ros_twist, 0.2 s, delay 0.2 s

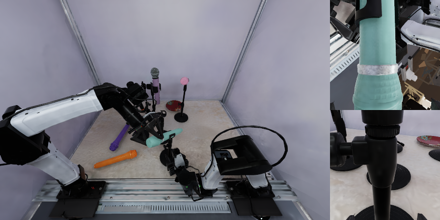R 150 -33 72, 92 38 -11, 39 -92 3, 59. L 101 50 277, -38 -63 -68, -19 -66 72, 91. Camera -167 3 662, 76 0 -65, 0 -100 0

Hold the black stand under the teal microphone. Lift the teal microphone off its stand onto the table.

right_twist: {linear: {x: 0.020, y: 0.012, z: -0.002}, angular: {x: -0.02, y: 0.00, z: 0.03}}
right_gripper: {position: 0.058}
left_twist: {linear: {x: -0.010, y: -0.017, z: -0.024}, angular: {x: -0.01, y: 0.01, z: 0.01}}
left_gripper: {position: 0.092}
